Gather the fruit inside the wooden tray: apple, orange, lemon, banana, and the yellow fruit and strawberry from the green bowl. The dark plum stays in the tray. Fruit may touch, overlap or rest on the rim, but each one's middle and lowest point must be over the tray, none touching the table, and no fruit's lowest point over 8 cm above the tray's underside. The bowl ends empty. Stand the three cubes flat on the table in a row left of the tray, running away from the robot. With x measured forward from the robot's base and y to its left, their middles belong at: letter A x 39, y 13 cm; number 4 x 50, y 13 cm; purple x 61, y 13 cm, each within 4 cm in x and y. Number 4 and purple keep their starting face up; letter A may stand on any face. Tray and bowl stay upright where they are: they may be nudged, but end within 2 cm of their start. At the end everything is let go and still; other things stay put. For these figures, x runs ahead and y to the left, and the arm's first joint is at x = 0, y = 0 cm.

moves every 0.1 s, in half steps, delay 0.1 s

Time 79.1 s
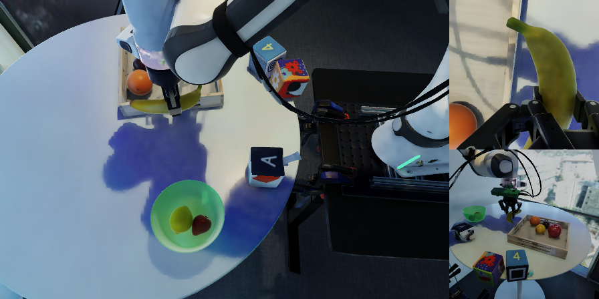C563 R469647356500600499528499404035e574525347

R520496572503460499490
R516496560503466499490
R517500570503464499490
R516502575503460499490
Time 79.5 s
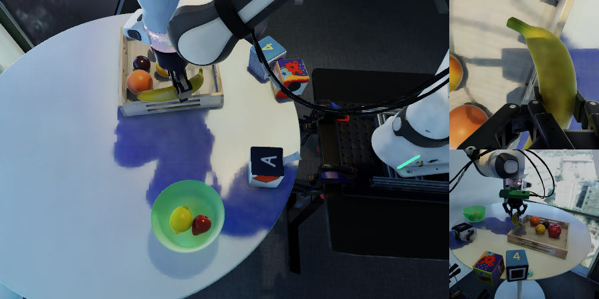C563 R472647367500600499545499411035e576524350

R513502561503468499490
R513508568502464501490
R513512573502460501490
R509512559502466501490
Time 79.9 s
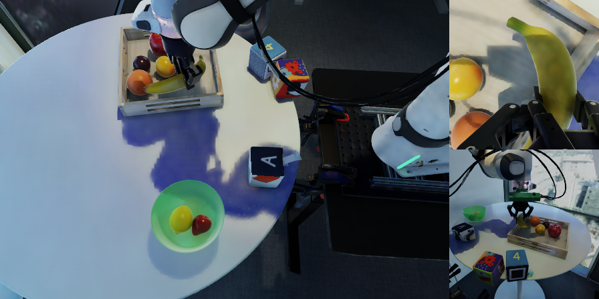C563 R475647377501600499561499421035e577524353

R508528561502464501490
R506544561502460501490
R501542545502470501490
R496556535502478501490
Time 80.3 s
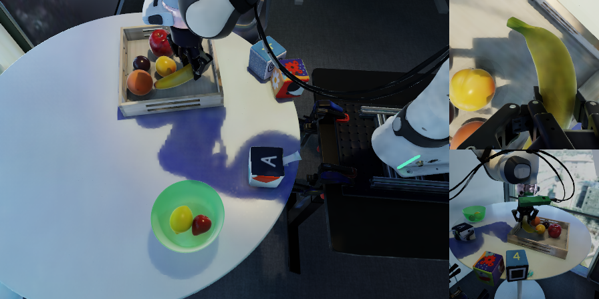C563 R478650386500600499575499433035e577524357

R490566522503484499490
R487570511503490499490
R486570508503494499490
R484558507
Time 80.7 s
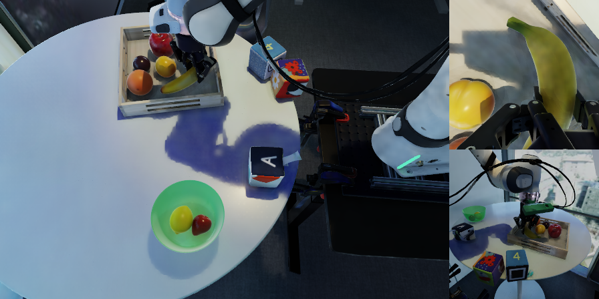C563 R479658389500600499580499439035e574527359

R486548508
R486532508502498501514
R486520508502498501514
R486512508502500501514
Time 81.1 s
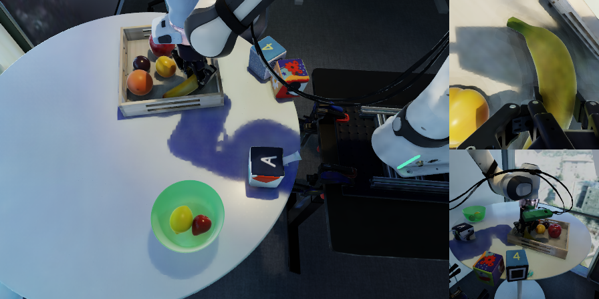C563 R479664388500600499580499440038e571529360

R486508508502500501508
R488486509
R490464508
R500436512503508499500
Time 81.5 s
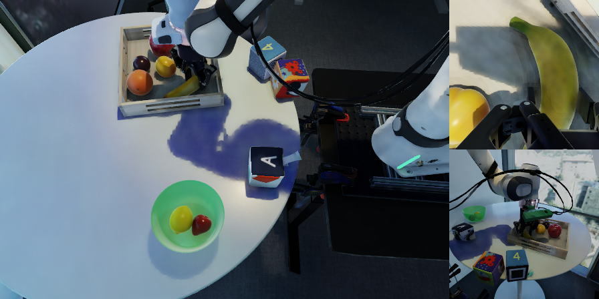C563 R479663389500600499580500440049e571529360

R515414514501514498500
R529416514500530496539
R540428514500544496539
R550446513500554496536
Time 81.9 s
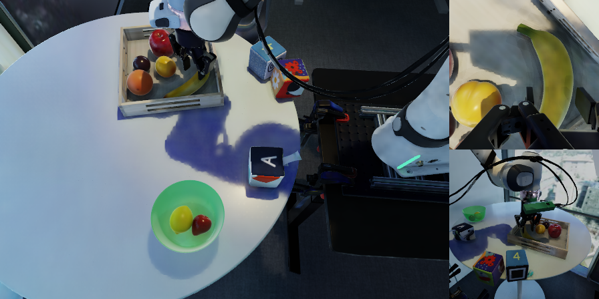C563 R479653391498600500576501435056e576525359

R554458511499558495527
R557466510499558495517
R557468510498560496508
R558472508498560496500
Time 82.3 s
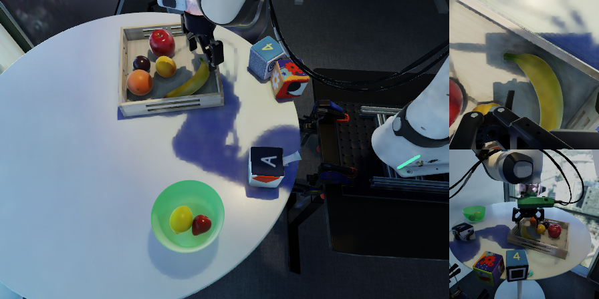C563 R486646394499600501554501416088e584520357

R559474507498560496500
R557476506498560496500
R557476506497560498500
R557478506497560498500
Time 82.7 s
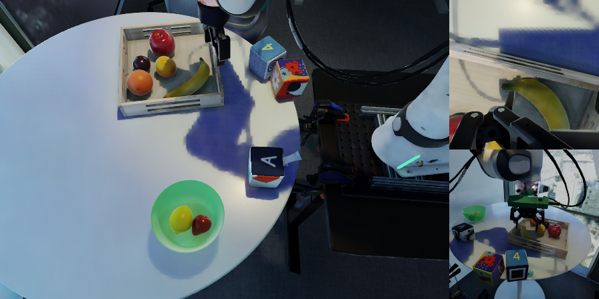C563 R494643397499600501533501406088e589517356

R559478507497560498500
R557480506498560499500
R557482506498562499500
R556484507498560499500
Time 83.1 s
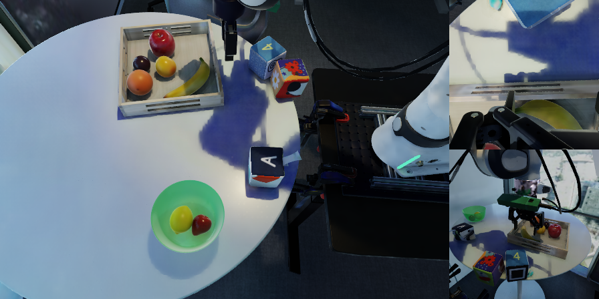C563 R503641399499600500502500400088e596515354

R557486510499560497500
R555486514499560497500
R555488516501560498500
R556488519501560498500
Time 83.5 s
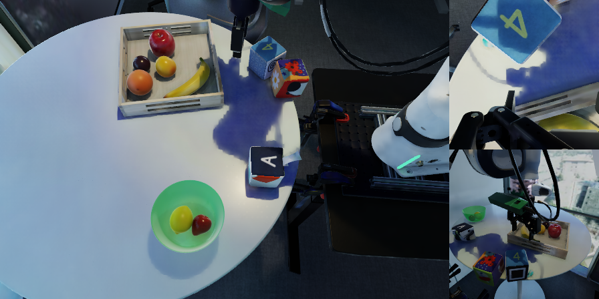C563 R510640401500600499477499403088e602513353

R559488523501558498500
R558490525501558498500
R555490525503556499500
R540490519504544498500
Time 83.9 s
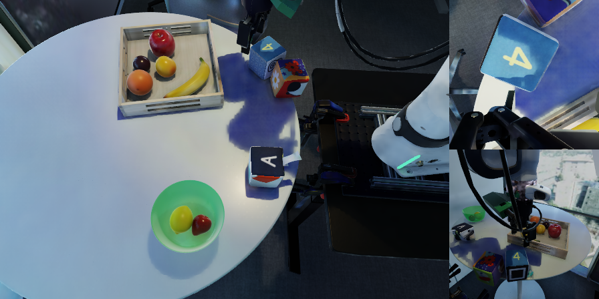C563 R519640403500600498452498412088e607512352

R534490518504538498500
R529492517503536499500
R527494518503534499500
R526494520503530499500
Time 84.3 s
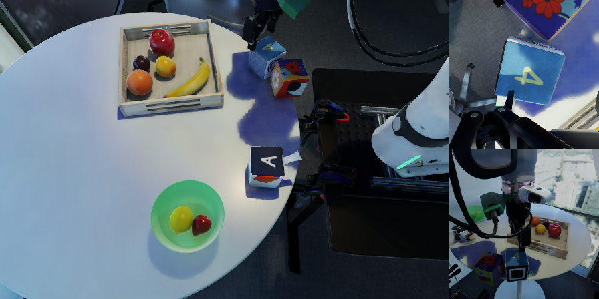C563 R524639404500600498437499422088e611511351

R515492518503522499500
R513492517504520500500
R513492517505522499500
R515494518505524499500
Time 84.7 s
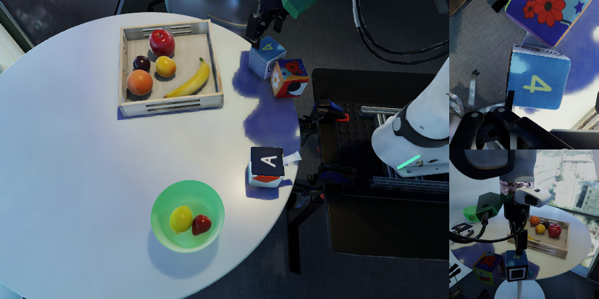C563 R527639405500600498430499429088e613511351

R517494519503524499500
R510494518503518499500
R506494517503514499500
R501494514503510499500
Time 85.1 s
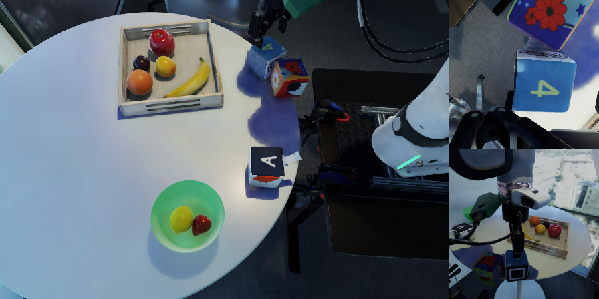C563 R530639406500600498425499434088e614510350

R499494513503508499500
R496494514503506499500
R496492514503506499500
R496492514504506500500
R496492514503506499500
R496494514503506499500
R496494514503506499500
R496494514503506499500
R496494514503506499500
R496494514503506499500
